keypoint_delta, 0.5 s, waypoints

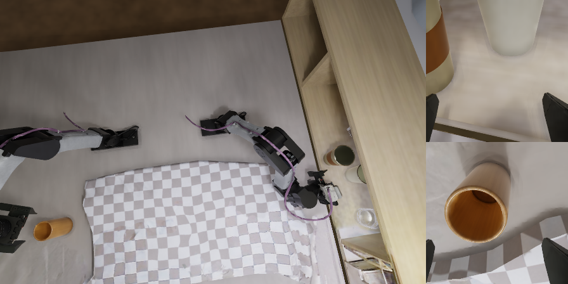R -638 764 -121, -39 92 -4, 16 11 98, 86. L 480 878 39, 92 1 38, 38 7 -92, 84. Camera 907, 0 97 22, 100 0 0

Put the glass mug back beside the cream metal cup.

R506491506490491492489498500 L452475569495499448529507469
